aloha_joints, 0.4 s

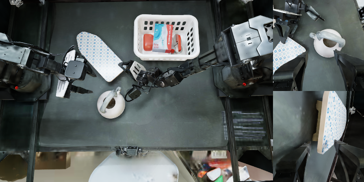R joints 7 27 32 54 -39 -118, 46 39 34, 40 77 -49, 23 43 87, 43. L joints -12 -27 43 1 35 -2, -66 140 190, -13 -61 -78, -98 20 0, 51. Camera -225 -19 806, 20 0 -98, -1 -100 0
[-0.204, -0.472, 0.746, 0.012, 0.618, -0.030, 0.82, 0.124, 0.464, 0.560, 0.946, -0.681, -2.061, 0.68]

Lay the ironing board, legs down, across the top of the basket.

[-0.204, -0.472, 0.746, 0.012, 0.618, -0.030, 0.80, 0.138, 0.497, 0.603, 0.809, -0.883, -1.917, 0.00]
